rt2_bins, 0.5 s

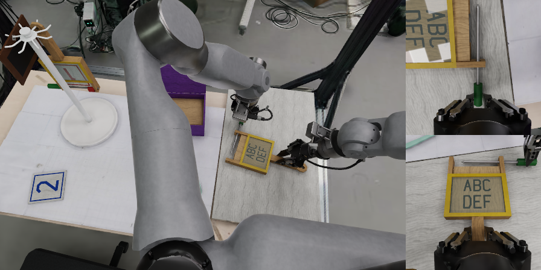R 396 -28 16, 9 48 -87, 98 -18 0, 22. L 540 103 21, 20 -4 -98, 19 98 0, 16. Camera 6 173 872, 46 7 -88, 15 -99 0

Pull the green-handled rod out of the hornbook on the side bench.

0 129 128 128 128 128 128 255 169 120 129 128 128 128 255
